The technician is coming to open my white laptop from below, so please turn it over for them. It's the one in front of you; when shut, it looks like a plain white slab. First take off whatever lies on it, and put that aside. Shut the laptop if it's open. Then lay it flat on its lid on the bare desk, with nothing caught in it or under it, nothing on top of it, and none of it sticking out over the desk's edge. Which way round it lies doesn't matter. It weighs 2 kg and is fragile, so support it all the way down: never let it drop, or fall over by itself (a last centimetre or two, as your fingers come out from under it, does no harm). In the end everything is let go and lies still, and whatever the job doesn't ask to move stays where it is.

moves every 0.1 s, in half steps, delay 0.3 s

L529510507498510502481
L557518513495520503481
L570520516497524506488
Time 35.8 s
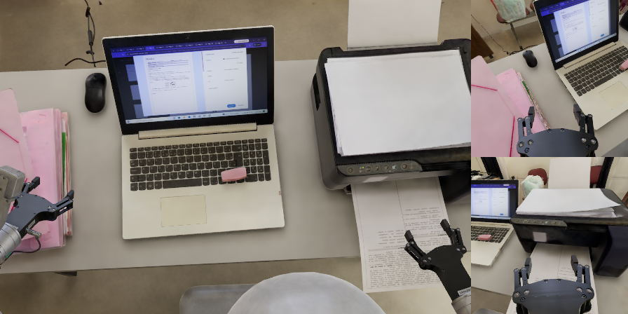C572 R594743293470530590595503531071e589692163 L406743309525561575594501467070e426721193

L545510511499514504500e478484498
L545512511497514504500e471480501
L557522510493522505500
L569522513495524503500
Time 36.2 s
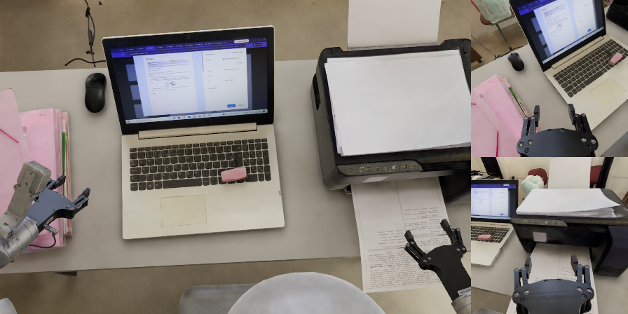C572 R594743293470530590595503531071e589692163 L415746311532564570590503457052e425720194

L543512511497514504500
L545514511497514504500
L558516516497520506500
L568518517497524506500e470488532
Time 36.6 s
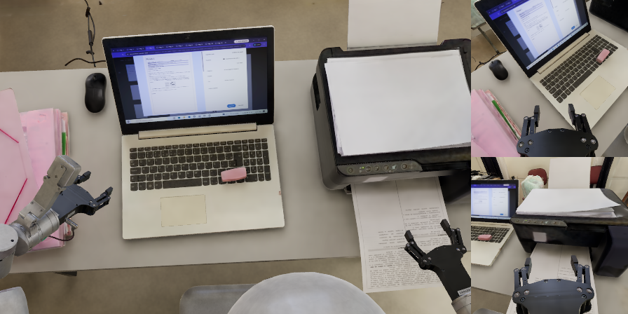C572 R594743293470530590595503531071e589692163 L427750314540566563583503445052e419717197

L541512511498514502500e476488520
L541514509497514504500
L557520513497520506500
L568520517495524505500
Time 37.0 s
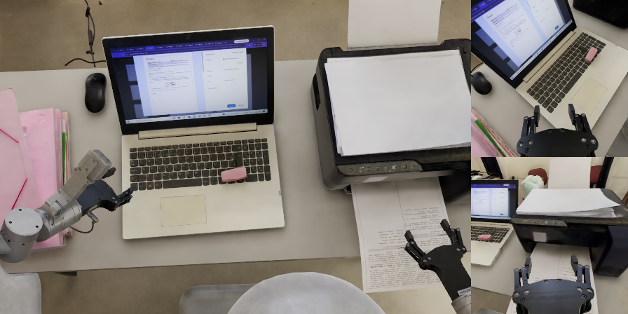C572 R594743293470530590595503531071e589692163 L438753317545569556575504434052e415716202

L543510511498516502500
L542510513498514502500
L557520513495520503500
L568518517497524506500
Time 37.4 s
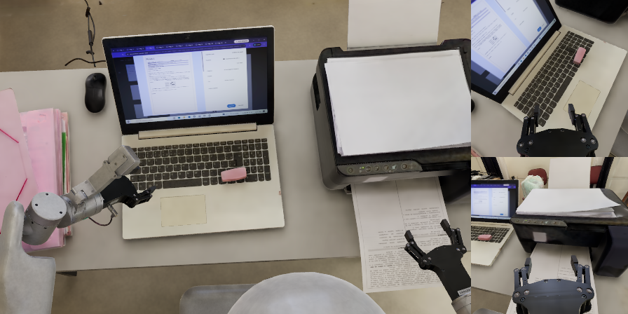C572 R594743293470530590595503531071e589692163 L449757319550572548566504425052e413716209

L540510513499514504500
L545510511498514502500e493494541
L559518514495520503500e495496556
L564518519497524506500
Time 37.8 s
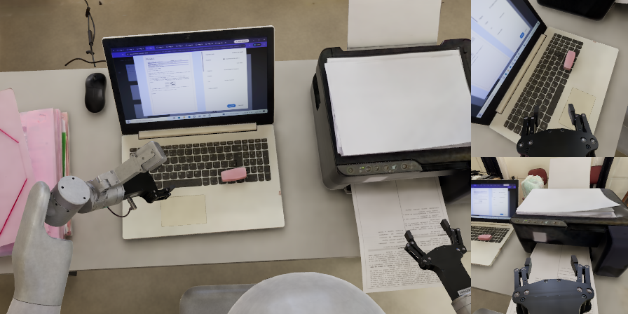C572 R594743293470530590595503531071e589692163 L460761321554574540555504417052e412717218

L544510513497514504500
L547510512498514502500
L559518514497520504500
L566518517497522504500e513494565
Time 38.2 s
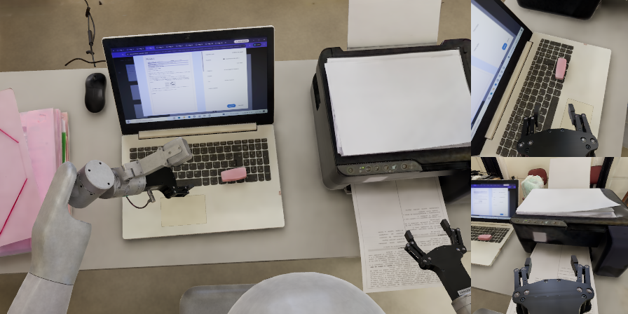C572 R594743293470530590595503531071e589692163 L471764324557577530544503410052e413717228

L544508513498514502500e504488549
L533508511499512504500
L535510510497512504500
L535508508498512502500
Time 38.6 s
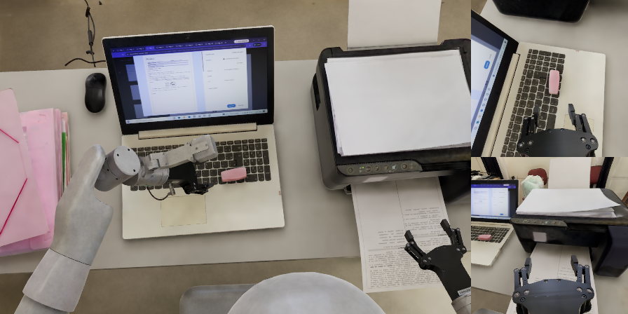C572 R594743293470530590595503531071e589692163 L482768326558579521532502405052e416717238

L527506509500508500500
L523504506500508500500e499486528
L517504505498506502500e493482527
L507504507499504504500
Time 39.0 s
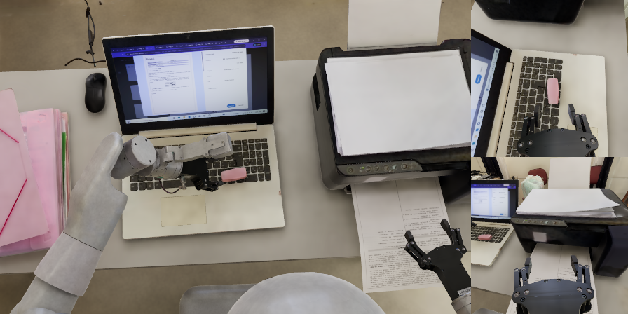C572 R594743293470530590595503531071e589692163 L487770327558580516525501403052e418717245

L509502506
L512502504500504500500
L510504504
L512502502500504502500e495486517
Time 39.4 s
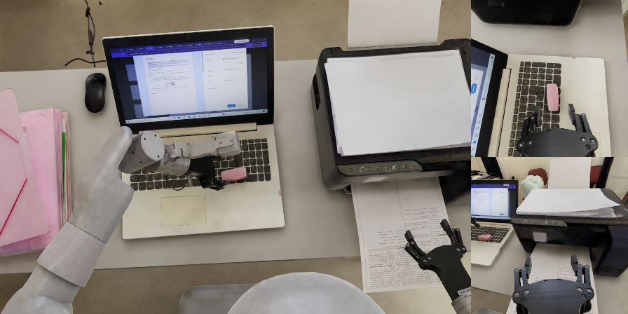C572 R594743293470530590595503531071e589692163 L491771328558581513521500402052e418715249

L510502502e493484517
L499500504
hold
hold
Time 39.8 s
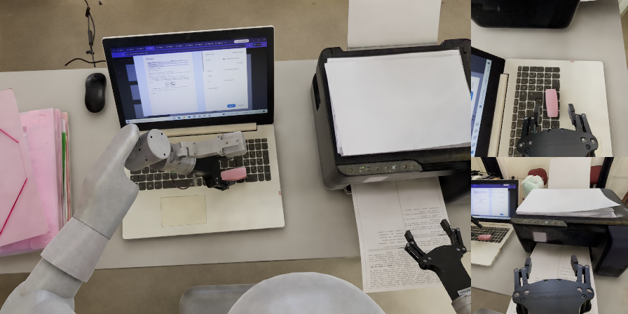C572 R594743293470530590595503531071e589692163 L494771328558581511518500402052e419714252

hold
L506518503
L512534504500498500500
L516536501
L511522496
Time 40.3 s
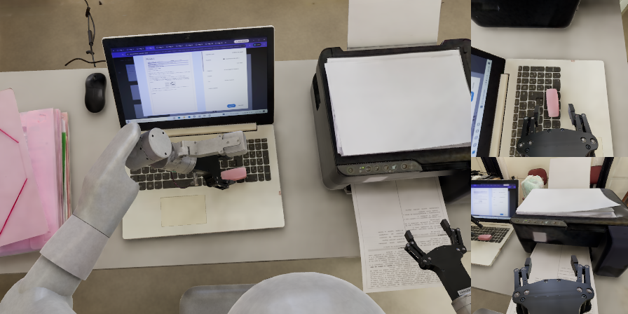C572 R594743293470530590595503531071e589692163 L494771329558581511518500402052e418713252

L509518497498498500500
L510520500
L511520498
L509516497
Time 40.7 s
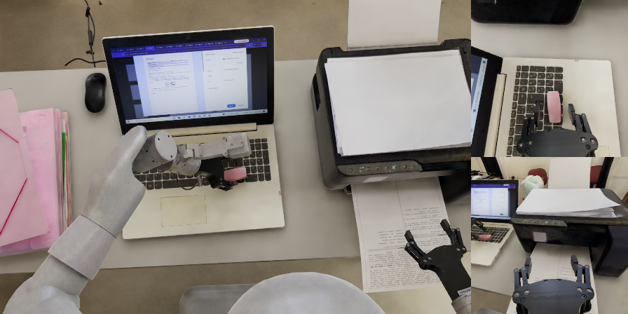C572 R594743293470530590595503531071e589692163 L496777330557581512519500402052e421715253

L506514499500498500500
L507514497
L507514497
L506512499
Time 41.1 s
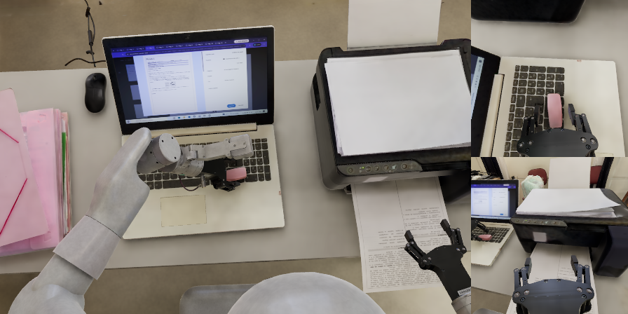C572 R594743293470530590595503531071e589692163 L497780330557581512520500402052e423716253

L507512497
L505508497
L503504496
hold
